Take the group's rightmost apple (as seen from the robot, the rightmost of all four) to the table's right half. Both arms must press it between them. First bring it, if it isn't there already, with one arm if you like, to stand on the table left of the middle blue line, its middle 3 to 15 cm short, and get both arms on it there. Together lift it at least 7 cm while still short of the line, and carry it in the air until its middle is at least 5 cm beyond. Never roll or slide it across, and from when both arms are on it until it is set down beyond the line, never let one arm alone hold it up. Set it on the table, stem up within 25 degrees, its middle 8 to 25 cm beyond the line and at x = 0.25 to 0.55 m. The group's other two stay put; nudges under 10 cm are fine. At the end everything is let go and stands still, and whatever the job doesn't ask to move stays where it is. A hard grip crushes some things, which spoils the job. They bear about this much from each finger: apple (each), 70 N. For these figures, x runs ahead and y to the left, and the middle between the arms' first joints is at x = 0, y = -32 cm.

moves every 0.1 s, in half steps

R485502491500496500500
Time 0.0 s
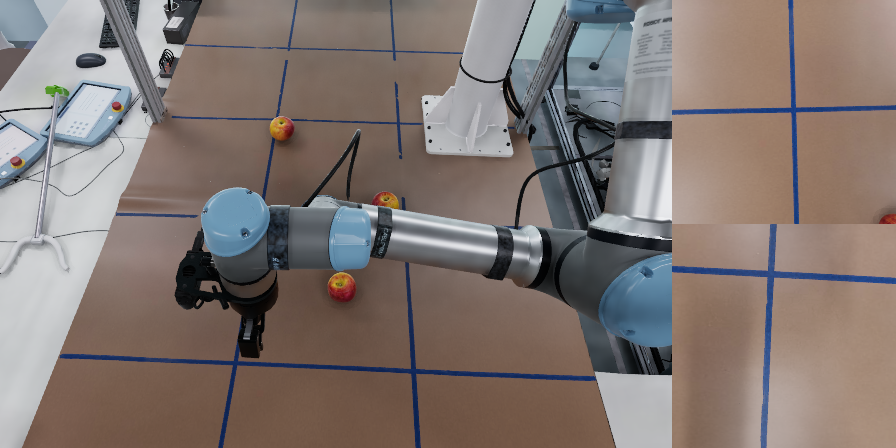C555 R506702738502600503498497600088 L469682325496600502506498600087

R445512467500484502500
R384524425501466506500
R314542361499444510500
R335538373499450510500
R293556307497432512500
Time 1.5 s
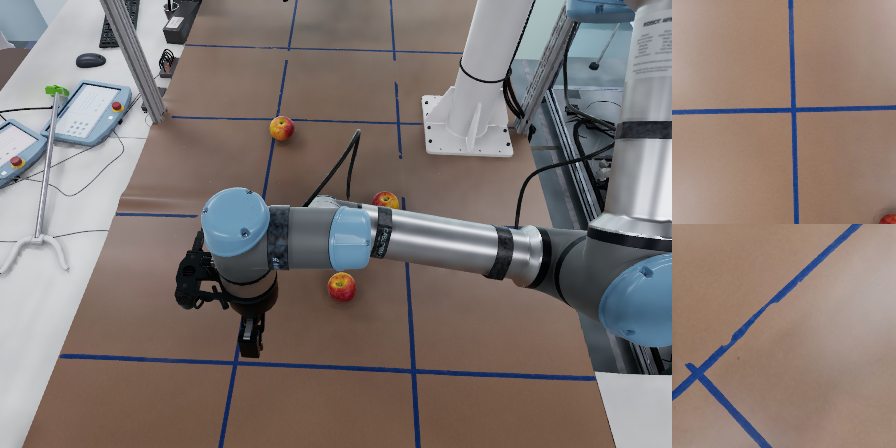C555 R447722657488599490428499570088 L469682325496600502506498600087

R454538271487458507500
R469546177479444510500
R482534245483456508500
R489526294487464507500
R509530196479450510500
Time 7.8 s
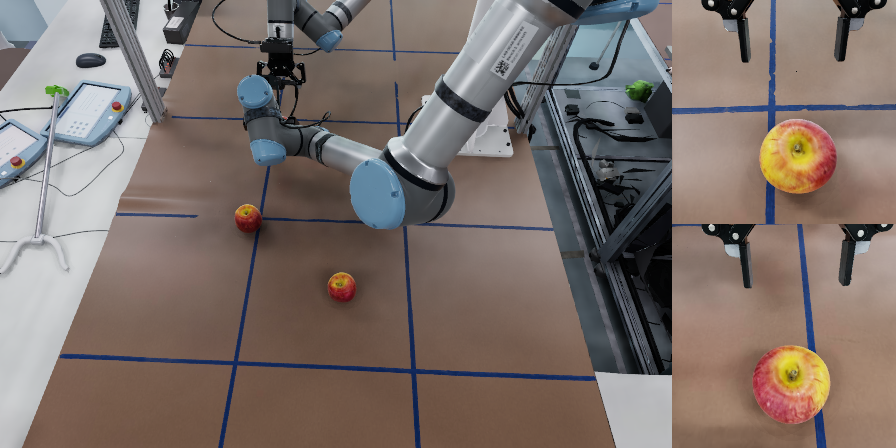C555 R460731530498586450400500506088 L458731494502586550600500495087

R501518492500500500460 L503518508500500500460
R503528488500500500460 L505528512500500498460
R506534483 L505534514
R508538483500500500460 L505538516498500498461
R508538483500500500460 L505538516498500500475
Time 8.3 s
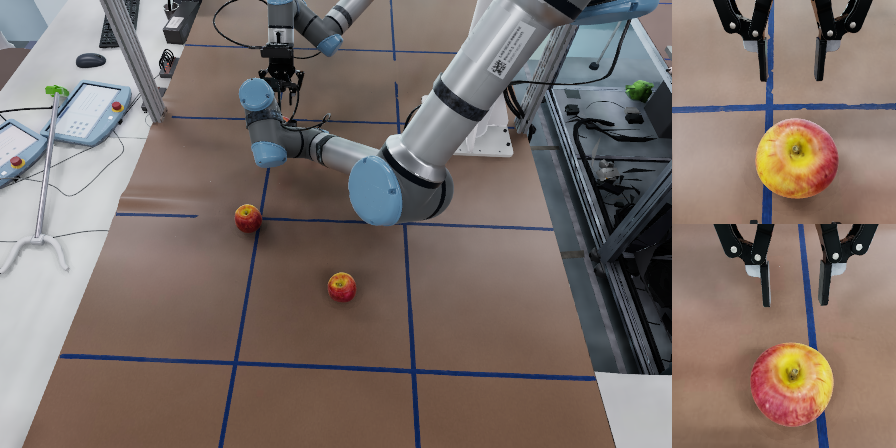C555 R460735529497587450400500506049 L459735496503587550600500495049

R506538483500500500460 L505540516500500500489
R506536483500500500460 L505538514500500500491
R505530487500498500460 L505532510
R505528487500498500468 L503530508
R503528490500498500483 L503528508
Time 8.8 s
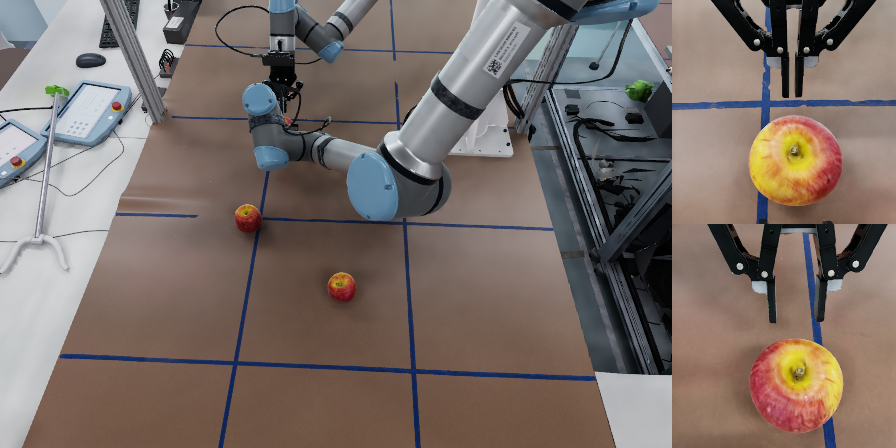C555 R460740528497587450400500506007 L459740498503587550600500495038

R503526490500500500492 L503526506
R503520492500500500495 L501520506
R503520492 L500520504
R503518492 L500518504
R503518494 L500518504
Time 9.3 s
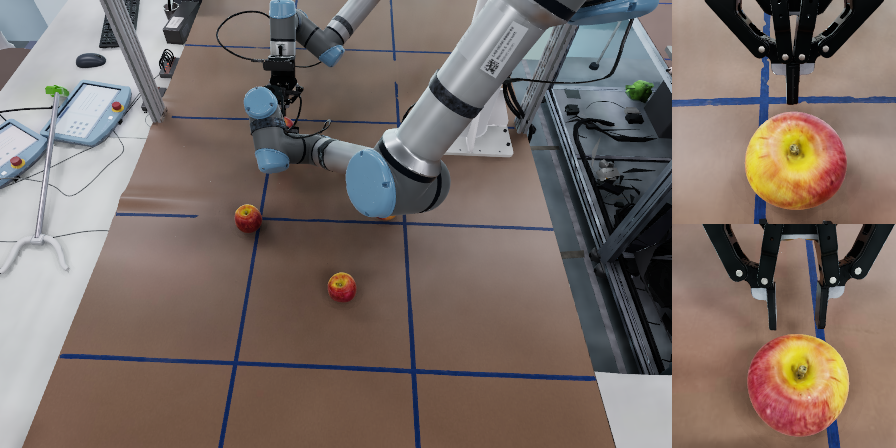C555 R460743527497587450400500506000 L460743499503587550600500495038

R503518494 L500518504
R503516494 L500516502
R503512492 L500514504
R503508490 L501510506
R503506488 L501506508
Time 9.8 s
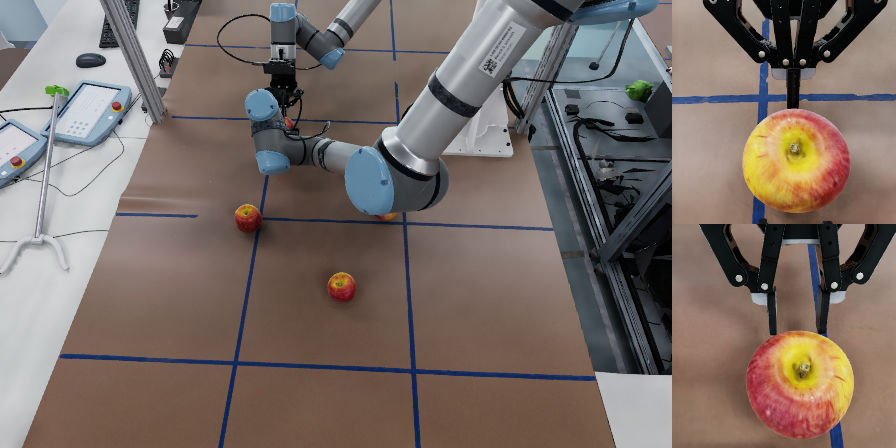C555 R461745526497587450400500506000 L460745500503587550600500495038

R501504488 L501504508
R501500488 L501500508
R501496486 L501496508
R503492486 L501494510
R503490486 L501492510
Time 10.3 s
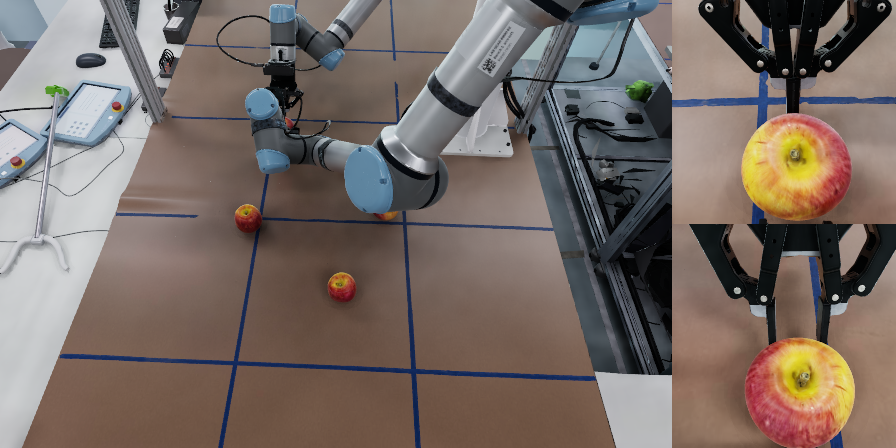C555 R460745525497587450400500506000 L460745501503587550600500495038

R503492486 L501490512
R503492486 L501492510
R503492486 L501494510
R503494488 L501494508
R503494490 L501494508
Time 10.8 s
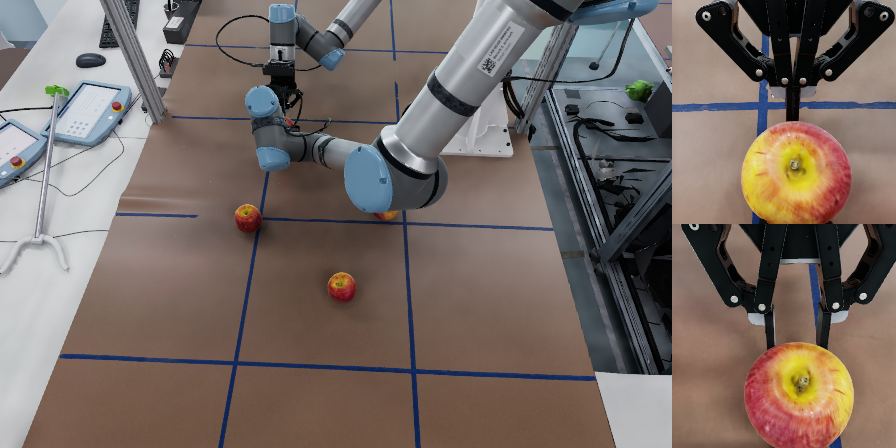C555 R460745524497587451400500506000 L460745502503587550600500495038

R503494490 L501494506
R503494490 L501496506
R503494490 L501496506
R505494489 L501496506
R505494489 L501496506
R505494489 L501496506
R505494489 L501496506
R505486491 L500488504
R505478491 L500480504
R505460491 L500462504
R505444493 L500444504
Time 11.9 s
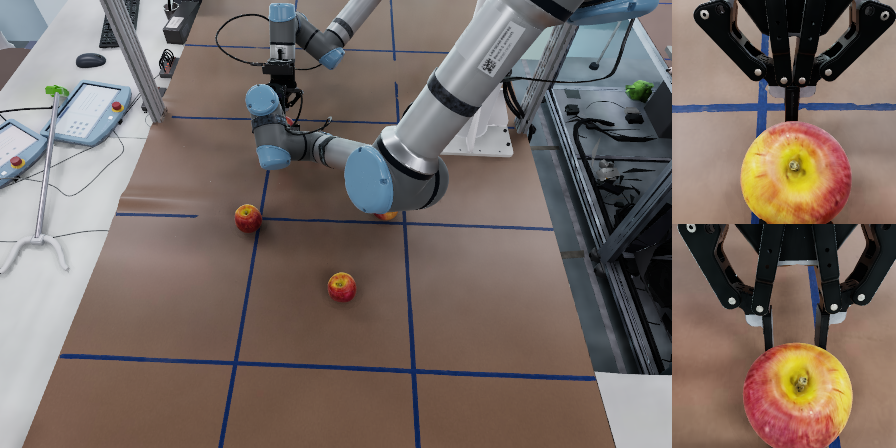C555 R460743524497587451400500506000 L460743502503587549600499495039

R512426501 L505424514
R519412510 L514410521
R530406521 L525404534
R541404532 L534402543
R548406540 L541404550
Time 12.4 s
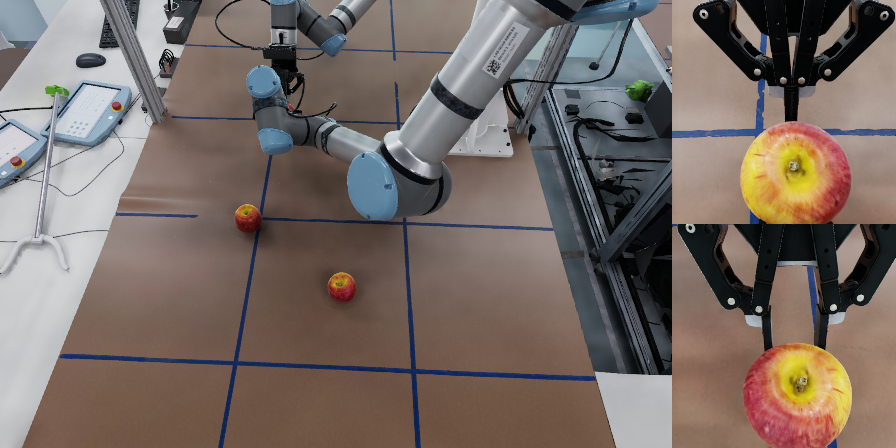C555 R463731527497587451400500506000 L463732505503587549600499495039

R552408545 L545406556
R543430534 L536428545
R532450523 L527452534
R521470510 L516470521
R514482501 L509482513
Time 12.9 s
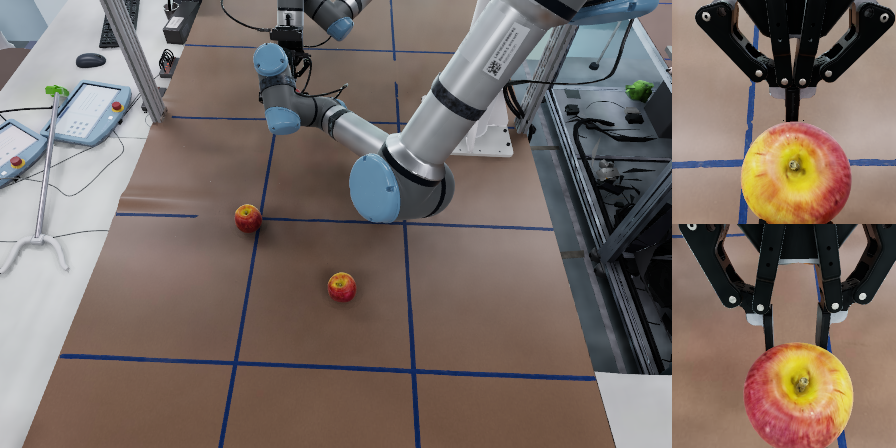C555 R467722532497587451400500506000 L467722510503587549600499495039

R510490497 L505490508
R508492495 L503492506
R507494493 L503494506
R507494493 L503494506
R511496505 L505496516
R512496517 L509496527
R515496527 L510498537
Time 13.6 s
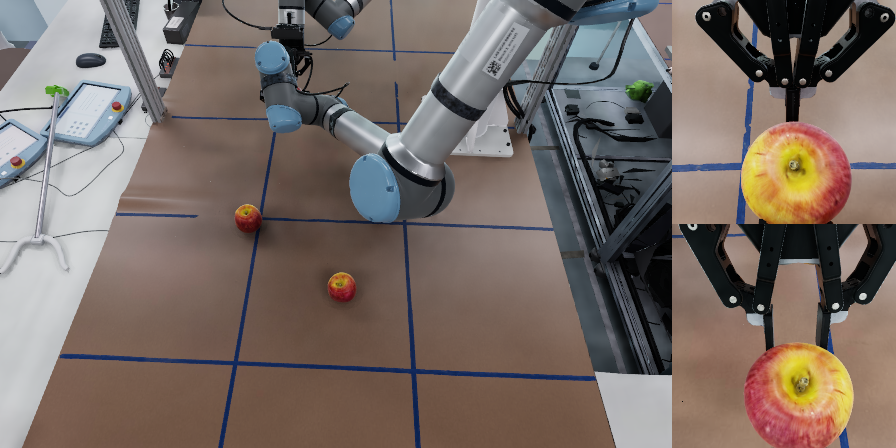C555 R468722533497587451400500506000 L468722511503587549600499495039

R515498535 L510498545
R516498539 L511498549
R518498540 L513500551
R518498540 L513500553
R518498540 L513500553
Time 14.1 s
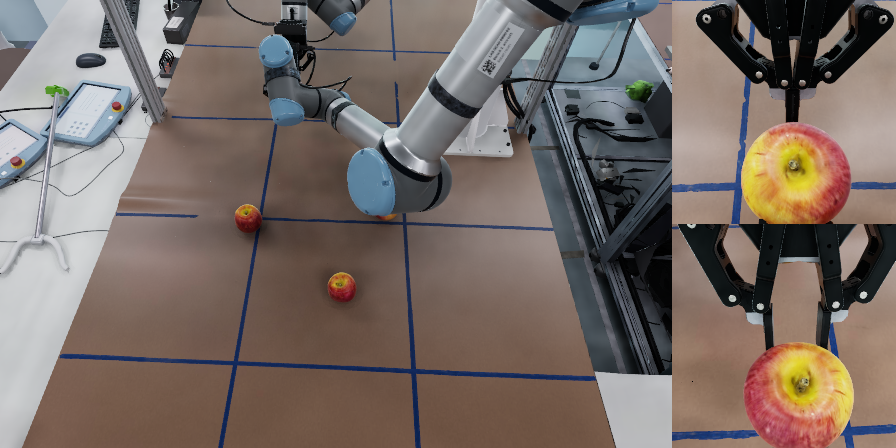C555 R470723540497587451400500506000 L470722518503587550600500495039

R518498540 L513500553
R518498540 L513500553
R518496540 L513500553
R518496540 L513500553
R518496540 L513500551
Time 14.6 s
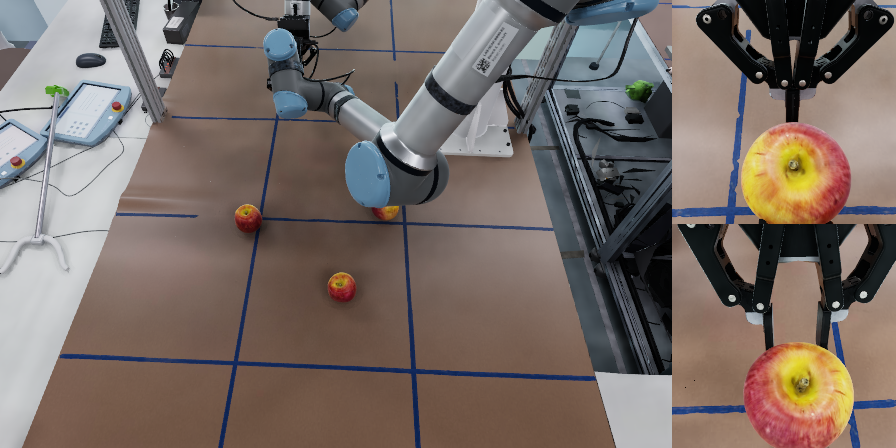C555 R472723547497587451400500506000 L472723525503587550600500495039

R518498540 L513500551
R518498540 L513502551
R516500541 L513502551
R516502541 L513504551
R516502541 L513506551
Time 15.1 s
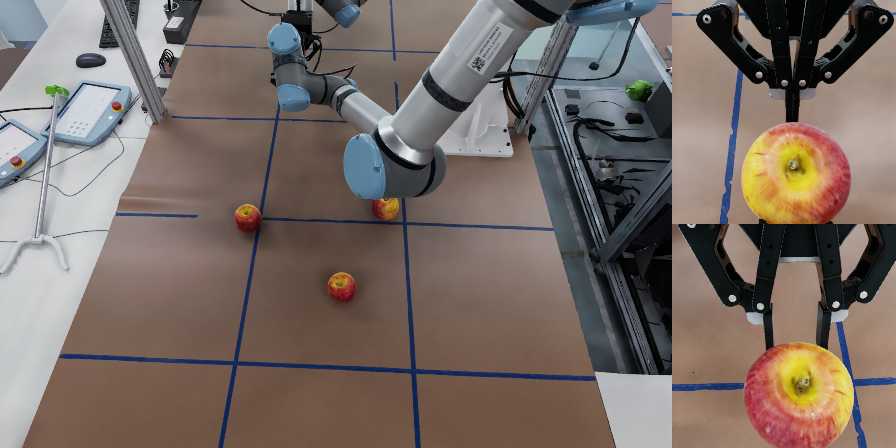C555 R474724554497587451400500506000 L474724532503587550600500495039

R516506539 L513508551
R516508539 L511510551
R516512537 L511514549
R516514537 L510518547
R515518535 L510520545
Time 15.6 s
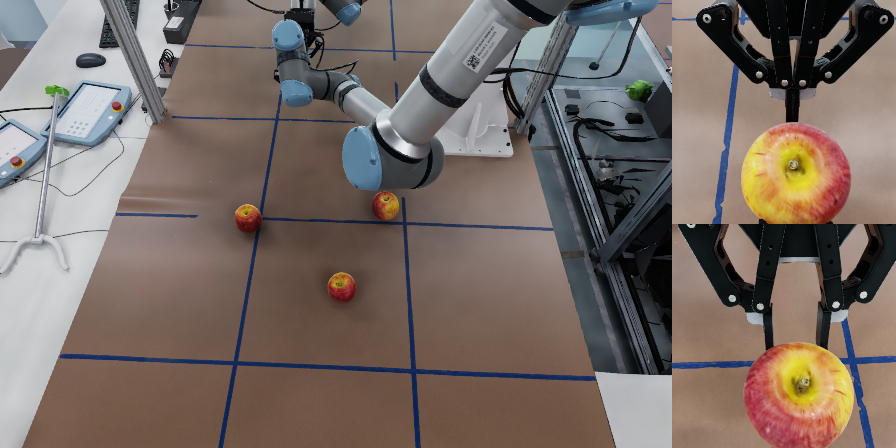C555 R475726561497587451400500506000 L475726539503587549600499495039

R515520533 L510524543
R515524529 L510526541
R515528527 L510530539
R512534525 L510532537
R512536523 L509534533
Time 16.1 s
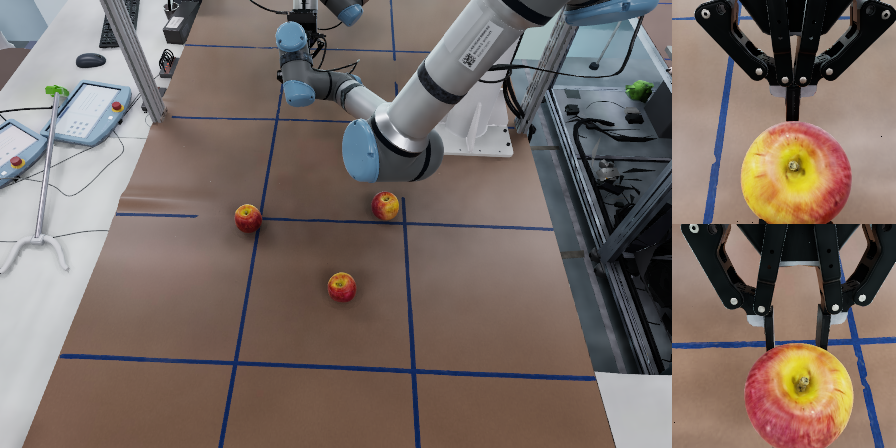C555 R477730566497587451400500506000 L477731544503587549600499495039

R511530515 L507526527
R509528511 L506524524
R509528509 L504524520
R509526507 L504522518
R509526505 L503522516
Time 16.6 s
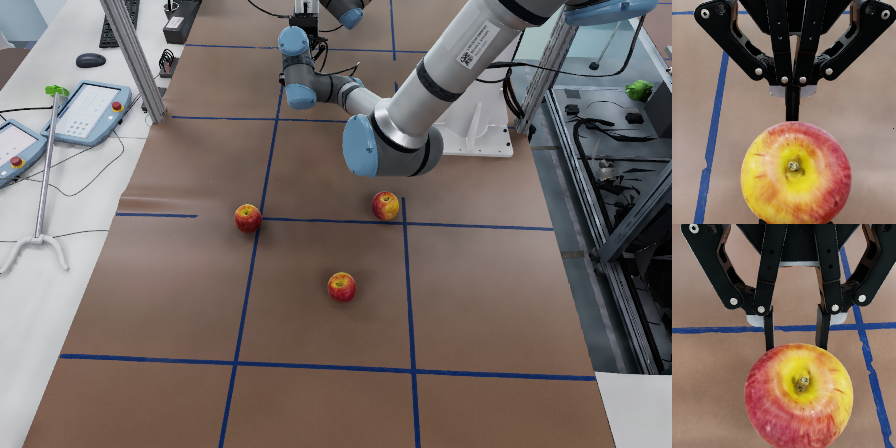C555 R478735569497587450400500506000 L477735547503587549600499495039

R508526503 L503522516
R508524501 L503520514
R506522501 L501518512
R506520499 L501518512
R506520499 L501516510
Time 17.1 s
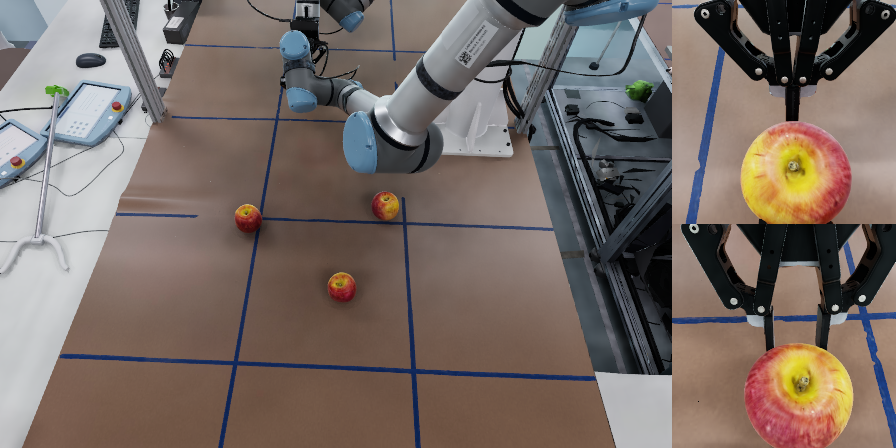C555 R478738570497587450400500506000 L478739548503587549600499495039

R506518497 L501514510
R506516497 L501512508
R506514495 L501510508
R506512495 L501510508
R504510496 L501508506
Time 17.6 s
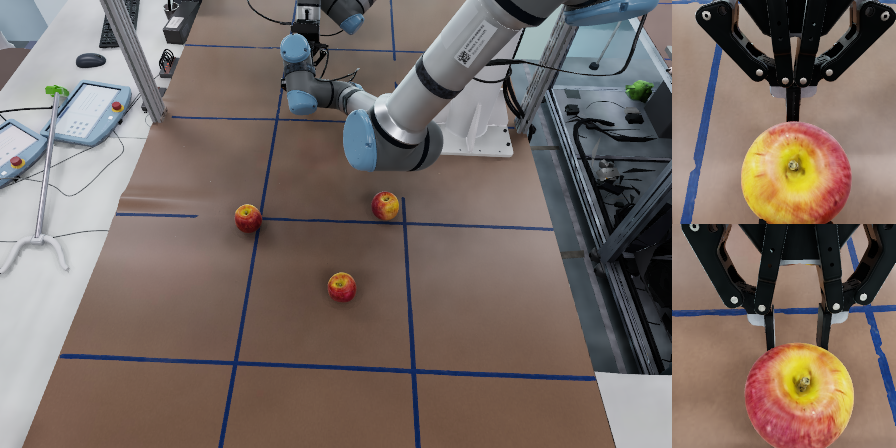C555 R478741571497587451400500506000 L478741549503587549600499495039

R503508494 L501506506
R503508494 L501506506
R503506494 L501506506
R503506494 L501506506
R503506494 L501504506
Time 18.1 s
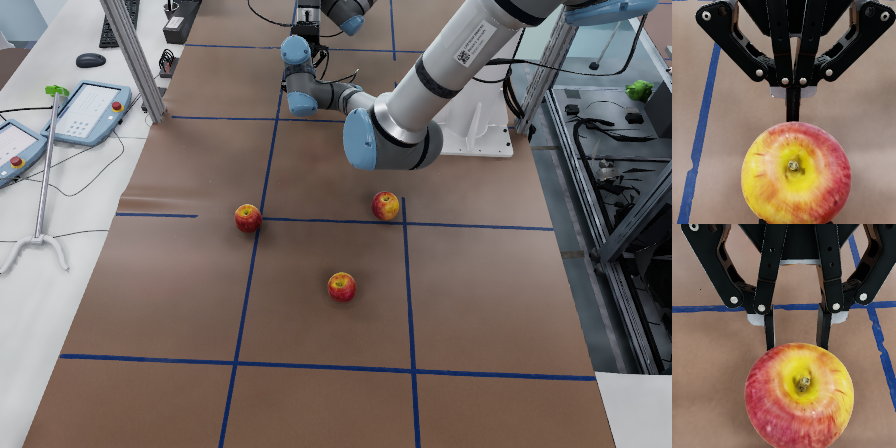C555 R478742571497587451400500506000 L478743549503587549600500495039

R503506494 L501504506
R503506494 L501504506
R505506493 L501504506
R505506493 L501504506
R505506493 L501504506
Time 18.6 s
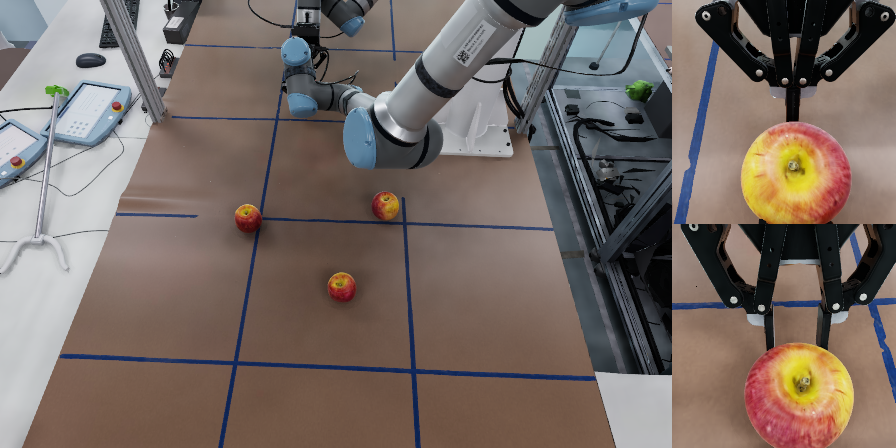C555 R478744571497587451400500506000 L478744549503587549600500495039

R503506494 L501504506
R503504494 L501504506
R503502494 L498502504
R503502494 L498500504
R503500492 L500500504
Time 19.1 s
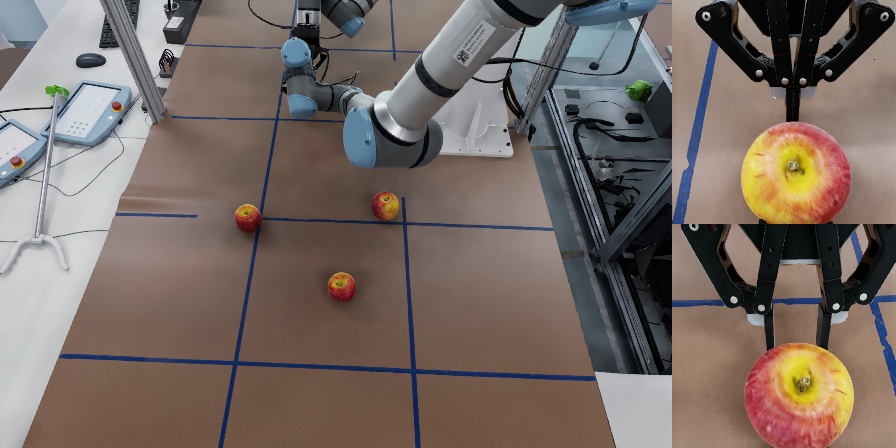C555 R478745571497587451400500506000 L478745549503587550600500495039

R503500492 L500498504
R503498492 L500498504
R505498491 L500498504
R505498491 L500498504
R505498491 L500498504
R504500498 L500500498
R504502502 L499500494
R505500510 L499500486
R505500516 L498500480
R506486526500498500540 L497484470500500500540
R505470534500500500540 L497468464500500500540
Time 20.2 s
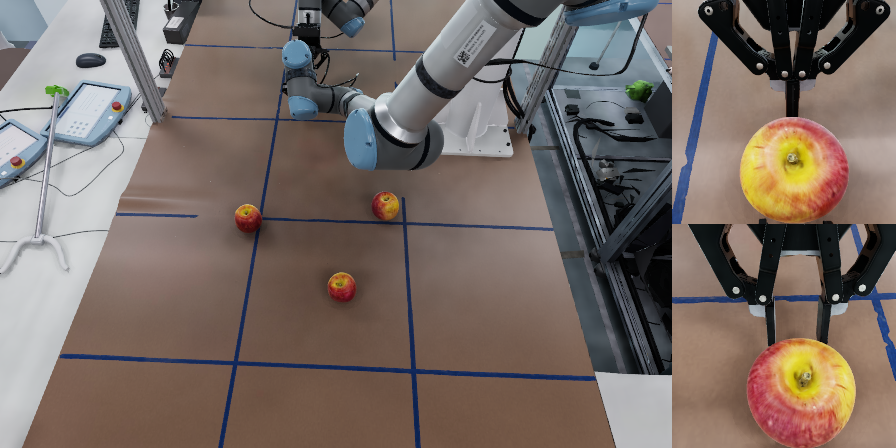C555 R479744573497587450400500505000 L479745548503587550600500495039

R502434542500500500540 L493434452500500500540
R503406550500500500540 L491406445500500500540
R503382556500500500540 L492382440500500500539
R503368558500500500540 L492368438500500500525
R504394546500500500540 L493394450500500500512
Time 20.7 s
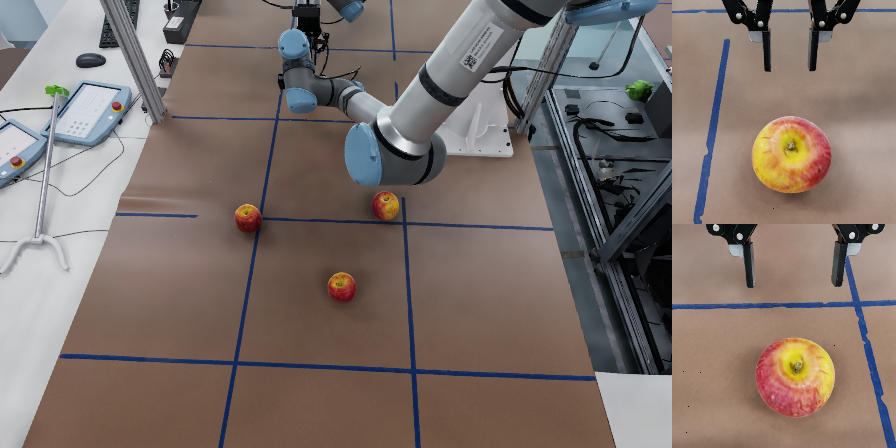C555 R479731580497587450400500505043 L478731541503587550600500495081

R503426532500500500540 L495426464500500500510
R504456518500500500540 L496456476
R503478510500500500532 L497478486
R503490506500500500517 L497488490
R500494504500500500508 L497494492
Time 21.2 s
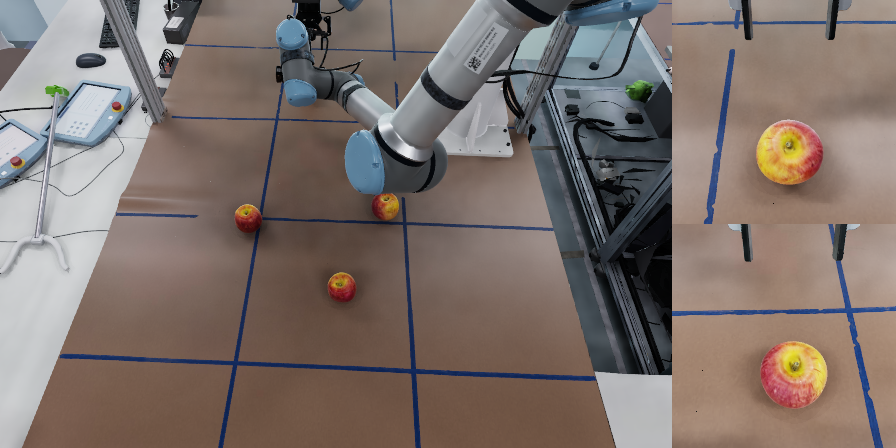C555 R480724583497587450400500505084 L478724538503586550600499495087

R500498502500500500505 L495496494
L498498496
hold
hold
hold
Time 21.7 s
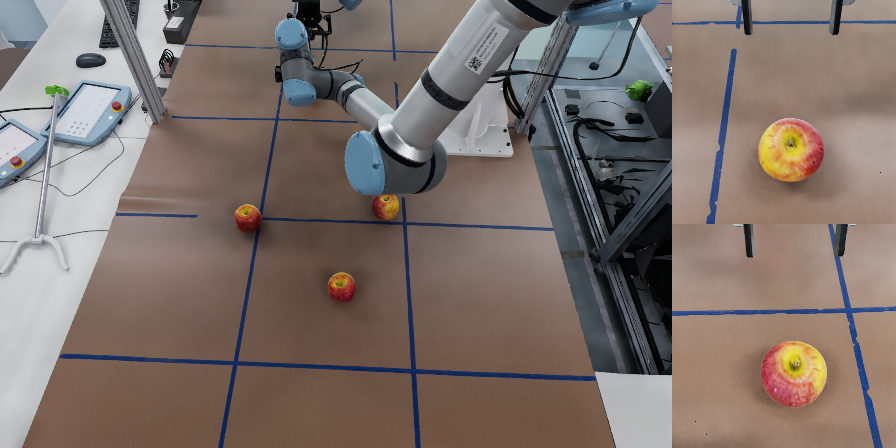C555 R480723583497587450400500505088 L477723537503587550600500495087

hold
hold
hold
hold
hold
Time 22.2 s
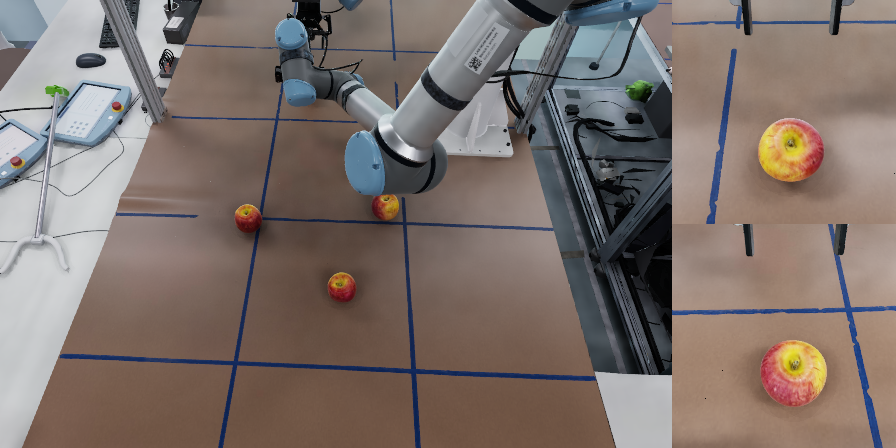C555 R479724583497587450400500505088 L477723537503587550600500495087

hold
hold
hold
hold
hold
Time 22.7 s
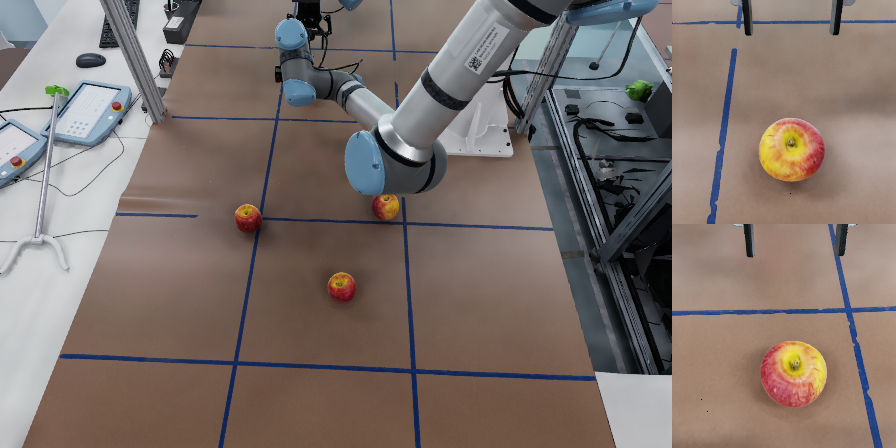C555 R479724583497587450400500505088 L477724537503587550600500495087

done
